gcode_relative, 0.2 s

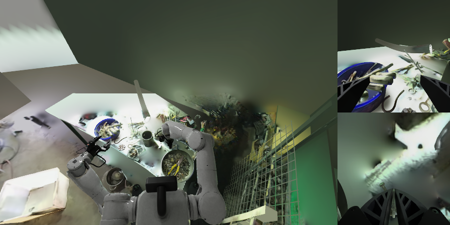R 484 -52 33, 1 -1 -100, 99 14 0, 3. L 463 426 212, 90 -33 -27, -34 -94 1, 90. Camera -84 -28 1147, 64 -2 -77, -4 -100 -1

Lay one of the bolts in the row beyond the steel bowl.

T1 G91 G1 X0.4 Y0.1 Z8.8 A0.3 B0.1 C6.6 S0.0
